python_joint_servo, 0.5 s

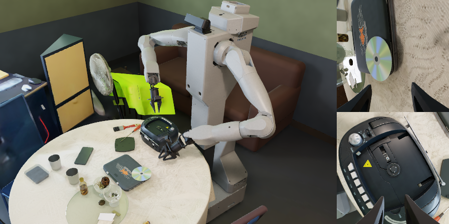R joints -46 -68 80 131 -49 -46 7, 362 -105 225, 18 49 -85, 95 -32 1, 25. L joints 24 59 -68 -108 -14 29 5, 506 188 102, 71 -30 -64, -67 0 -74, 48. Camera 1220 1334 1364, -46 -69 -56, -83 55 0
right.servo_j([-0.797, -1.190, 1.399, 2.286, -0.857, -0.800, 0.128])
right.gripper.move(0.025)
left.servo_j([0.422, 1.036, -1.194, -1.893, -0.250, 0.507, 0.089])
left.gripper.move(0.048)

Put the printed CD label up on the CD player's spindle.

right.servo_j([-0.857, -1.195, 1.471, 2.285, -0.878, -0.778, 0.115])
right.gripper.move(0.024)
left.servo_j([0.447, 0.943, -1.242, -1.760, -0.439, 0.578, -0.026])
left.gripper.move(0.043)
